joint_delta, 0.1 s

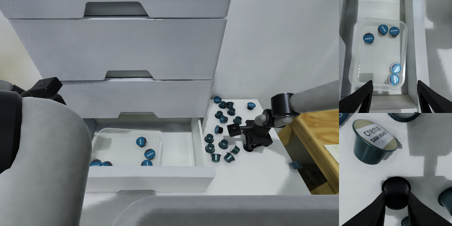R joints -78 39 -112 -78 31 19 -33, 436 -262 24, 0 -1 -100, 100 -5 0, 26. L joints -24 127 -38 -123 46 -31 -64, 334 319 259, 0 -61 -79, -100 0 0, 56. Torso joints 580. Base. Camera 64 61 589, 70 0 -72, 0 -100 0

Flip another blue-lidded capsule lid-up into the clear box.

R498505500497500494499498 L500498499500500500500499 B500500500
